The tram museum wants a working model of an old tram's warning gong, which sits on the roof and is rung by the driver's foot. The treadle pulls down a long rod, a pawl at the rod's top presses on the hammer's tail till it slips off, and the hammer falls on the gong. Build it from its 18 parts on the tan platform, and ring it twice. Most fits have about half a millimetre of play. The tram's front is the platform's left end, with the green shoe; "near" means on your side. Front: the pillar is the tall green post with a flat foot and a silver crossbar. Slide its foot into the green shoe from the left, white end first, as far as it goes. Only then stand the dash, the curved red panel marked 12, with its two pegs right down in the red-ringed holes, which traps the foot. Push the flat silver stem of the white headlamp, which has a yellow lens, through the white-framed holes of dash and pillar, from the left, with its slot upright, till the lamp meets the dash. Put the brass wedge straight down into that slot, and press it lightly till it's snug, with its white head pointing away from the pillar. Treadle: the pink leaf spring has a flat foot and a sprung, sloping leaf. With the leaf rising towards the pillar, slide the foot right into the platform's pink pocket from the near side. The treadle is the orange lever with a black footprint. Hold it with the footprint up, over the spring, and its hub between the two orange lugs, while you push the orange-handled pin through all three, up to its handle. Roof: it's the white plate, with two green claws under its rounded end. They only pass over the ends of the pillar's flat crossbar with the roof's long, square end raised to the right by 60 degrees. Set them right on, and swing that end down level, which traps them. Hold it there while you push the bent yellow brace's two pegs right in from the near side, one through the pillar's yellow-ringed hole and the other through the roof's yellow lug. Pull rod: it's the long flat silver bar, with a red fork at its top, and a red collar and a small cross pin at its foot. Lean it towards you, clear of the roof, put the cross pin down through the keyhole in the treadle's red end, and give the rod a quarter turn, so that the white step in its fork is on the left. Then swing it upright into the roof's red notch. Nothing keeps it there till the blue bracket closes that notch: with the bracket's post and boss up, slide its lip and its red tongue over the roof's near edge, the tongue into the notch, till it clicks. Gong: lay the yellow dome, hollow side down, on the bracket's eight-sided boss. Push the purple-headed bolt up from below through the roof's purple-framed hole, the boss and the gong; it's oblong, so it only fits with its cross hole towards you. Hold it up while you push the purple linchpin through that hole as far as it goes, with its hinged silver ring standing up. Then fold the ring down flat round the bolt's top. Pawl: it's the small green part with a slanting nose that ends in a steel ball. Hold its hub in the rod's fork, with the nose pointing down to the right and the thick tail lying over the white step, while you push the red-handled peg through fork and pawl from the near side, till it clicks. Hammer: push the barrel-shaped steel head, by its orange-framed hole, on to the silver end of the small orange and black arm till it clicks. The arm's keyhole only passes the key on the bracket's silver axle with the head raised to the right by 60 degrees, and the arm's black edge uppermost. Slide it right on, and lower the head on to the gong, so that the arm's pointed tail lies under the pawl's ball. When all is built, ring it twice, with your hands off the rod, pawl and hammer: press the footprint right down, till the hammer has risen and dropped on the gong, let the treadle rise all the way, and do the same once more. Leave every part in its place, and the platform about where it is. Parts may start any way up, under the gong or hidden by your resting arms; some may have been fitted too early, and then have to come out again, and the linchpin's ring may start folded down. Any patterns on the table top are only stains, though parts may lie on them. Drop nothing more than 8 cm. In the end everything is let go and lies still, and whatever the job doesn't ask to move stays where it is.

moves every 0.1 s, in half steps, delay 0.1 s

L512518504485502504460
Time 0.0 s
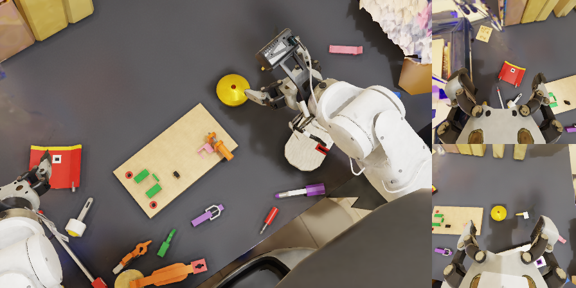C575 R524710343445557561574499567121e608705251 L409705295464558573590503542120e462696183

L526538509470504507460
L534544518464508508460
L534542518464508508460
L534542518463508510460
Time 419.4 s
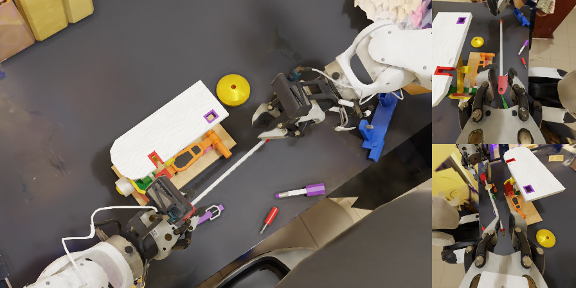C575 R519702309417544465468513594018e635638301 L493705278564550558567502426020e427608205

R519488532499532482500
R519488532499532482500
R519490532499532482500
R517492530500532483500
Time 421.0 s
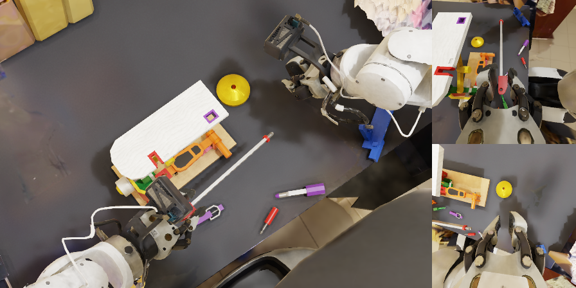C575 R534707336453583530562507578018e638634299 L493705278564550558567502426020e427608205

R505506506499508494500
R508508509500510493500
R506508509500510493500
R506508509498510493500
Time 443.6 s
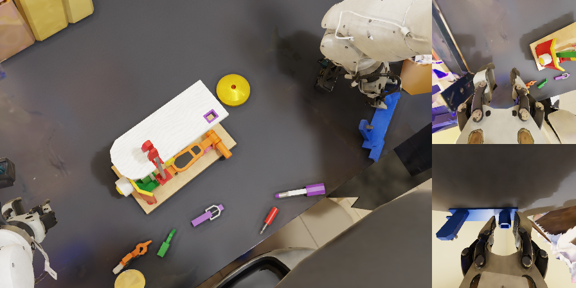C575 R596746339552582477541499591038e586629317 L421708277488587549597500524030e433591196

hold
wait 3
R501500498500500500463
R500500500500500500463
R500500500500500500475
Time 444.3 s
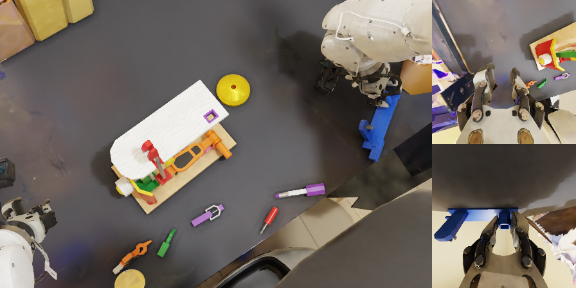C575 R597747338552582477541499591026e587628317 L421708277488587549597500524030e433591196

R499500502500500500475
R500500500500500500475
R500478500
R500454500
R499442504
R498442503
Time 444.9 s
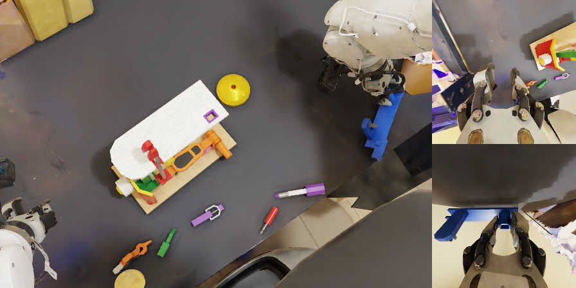C575 R597740338552582477541499591026e588624316 L421708277488587549597500524030e433591196

R499464502
R498486503
hold
hold
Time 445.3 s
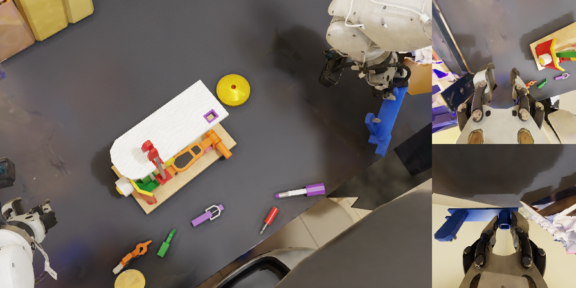C575 R597735338552582477541499591026e589619315 L421708277488587549597500524030e433591196

hold
R474488491502504504490
R449476482505508506490
R431470479507508510490
R455480486504504508490
R456480485504504508490
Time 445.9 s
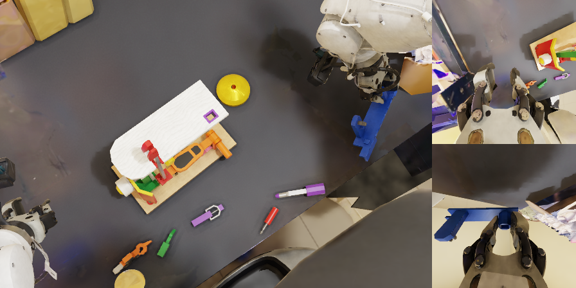C575 R587731335547586477546498589026e589615314 L421708277488587549597500524030e433591196

R443476480506508509490
R430470477507508510490
R455480486505504506490
R455480486502504507490
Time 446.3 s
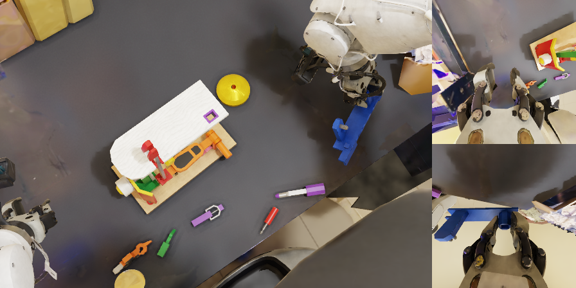C575 R577727331541589478551497586026e589610313 L421708277488587549597500524030e433591196

R444476481504506508490
R431468479507506510490
R456480485505504506490
R455480486504504508490
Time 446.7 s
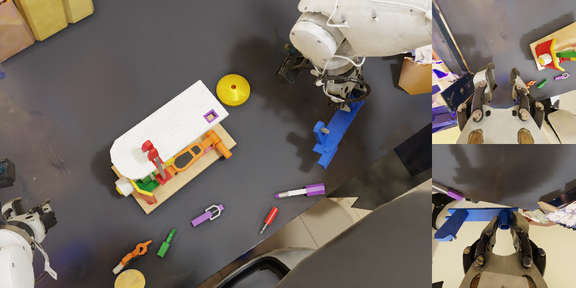C575 R567722327535591479555497583026e588607311 L421708277488587549597500524030e433591196

R443476480506508509490
R430468477507508510490
R456480485505504506490
R456480485505504506490
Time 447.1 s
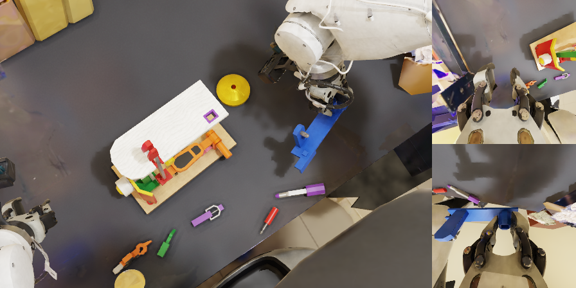C575 R556718324529594481560497580026e587604310 L421708277488587549597500524030e433591196

R446476479504508508490
R430470477506506512490
R457480488505504506490
R456480485505504506490
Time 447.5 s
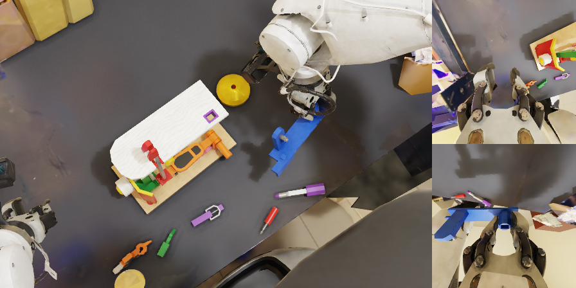C575 R546714320523596483564498577026e586601308 L421708277488587549597500524030e433591196

R446476479506508509490
R432468474507508510490
R456480485504504505490
R456480485504502508490
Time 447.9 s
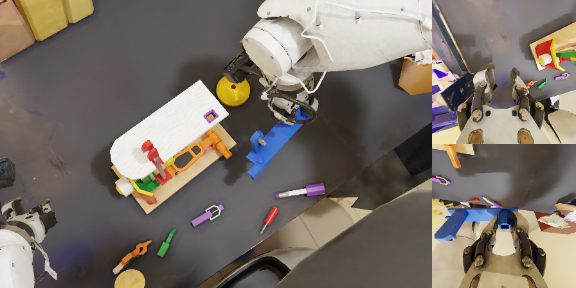C575 R536709316518597485568498573026e584599307 L421708277488587549597500524030e433591196

R444476481506508509490
R432470474507508510490
R456480485505504506490
R458480483504504505490
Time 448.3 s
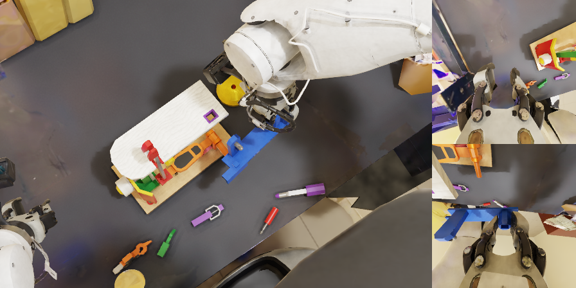C575 R526705313511599488572500569026e581597306 L421708277488587549597500524030e433591196

R446476479506508509490
R436472479507506510490e487500498
R458480486505504506490
R464486485504502505490
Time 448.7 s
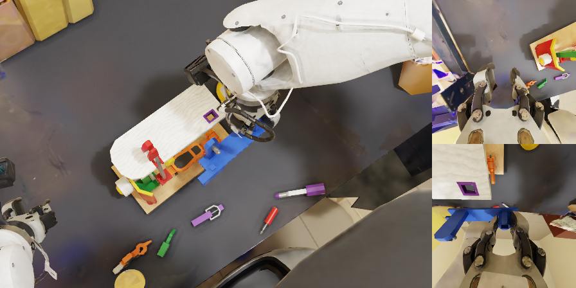C575 R516700309506599492576501565026e579597305 L421708277488587549597500524030e433591196

R466486485502504504490
R465486486502504504490
R472488491504502505490
R479492492
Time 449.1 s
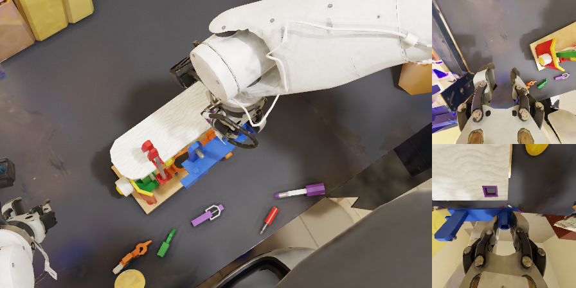C575 R510698307503600493578502563026e577596304 L421708277488587549597500524030e433591196

R483492492500502503490
R484492495e485486486
R484494495503502502490e485484484
R487494498
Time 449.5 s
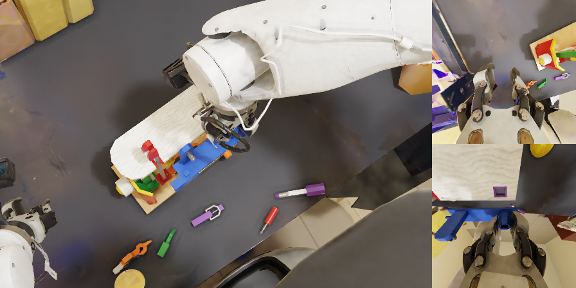C575 R507697306501600494579503562026e575595303 L421708277488587549597500524030e433591196

R488494496502502501490
R490494497
R493496500
Re496492492
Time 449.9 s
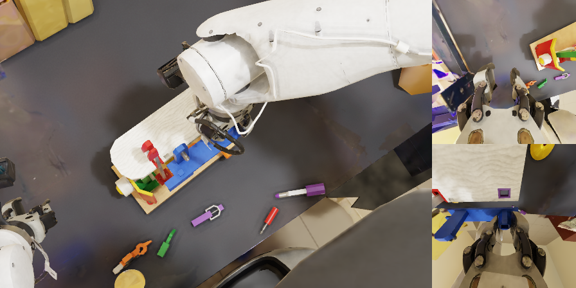C575 R506696306501600495579503561026e573594302 L421708277488587549597500524030e433591196

Re496492492
hold
hold
hold
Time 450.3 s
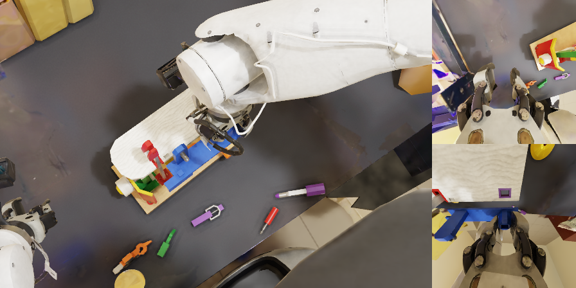C575 R505696305501600495579503561026e573594301 L421708277488587549597500524030e433591196

R494502508
R489502514
R491504516
R494504508
R495504506
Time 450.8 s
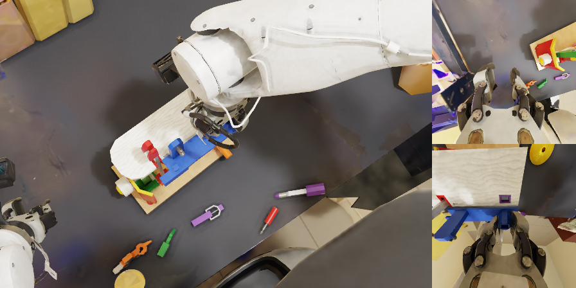C575 R503696308500600495579503561026e571595301 L421708277488587549597500524030e433591196

R494504508
R494506511
R494506511e486498492
R497504508e486496492
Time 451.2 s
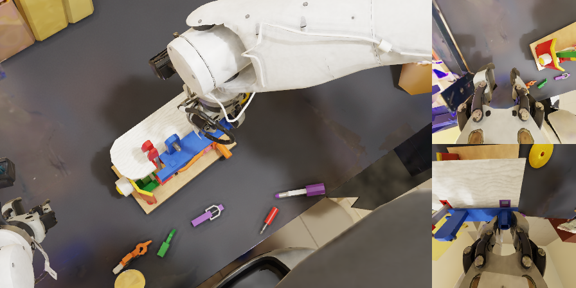C575 R502697310500600494579503561026e570595301 L421708277488587549597500524030e433591196

R498500506
hold
hold
hold
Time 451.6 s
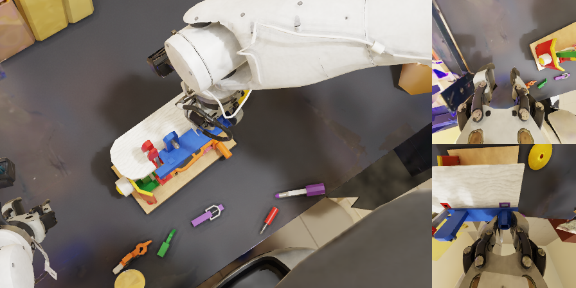C575 R501697311501600495579503561026e568595300 L421708277488587549597500524030e433591196

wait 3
R499504502
R495506506
R495506506
R495504506
R495502506
R495502506
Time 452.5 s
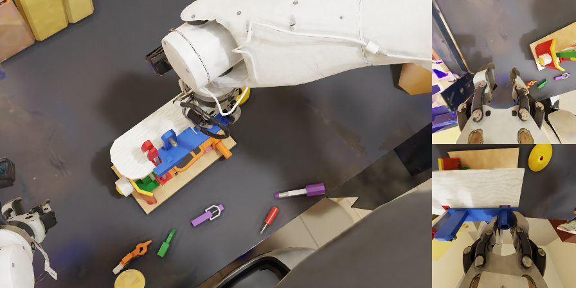C575 R500697312501600495579503561026e567596300 L421708277488587549597500524030e433591196

R498502506
hold
hold
hold
